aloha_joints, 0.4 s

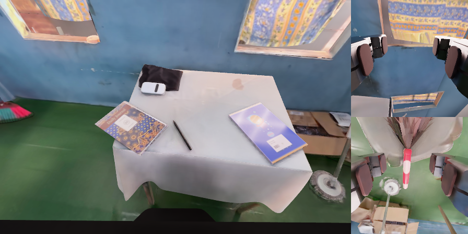R joints 80 43 -143 -93 -25 -45 -50, 44 -896 -163, -1 1 -100, -4 100 1, 101. L joints -140 -12 4 35 -55 76 33, 654 834 107, 95 -25 17, -17 5 98, 102. Torso joints 0. Base. Head 0 50. Camera 62 -1 503, 65 0 -76, 1 -100 0
[-2.440, -0.212, 0.062, 0.613, -0.952, 1.321, 0.577, 1.00, 1.390, 0.751, -2.488, -1.615, -0.432, -0.790, -0.876, 1.00, 0.000, 0.000, 0.000, 0.000, 0.000, 0.868]

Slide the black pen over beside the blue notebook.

[-2.440, -0.212, 0.062, 0.613, -0.952, 1.321, 0.577, 1.00, 1.395, 0.758, -2.490, -1.609, -0.421, -0.799, -0.892, 1.00, 0.000, 0.000, 0.000, 0.000, 0.000, 0.867]
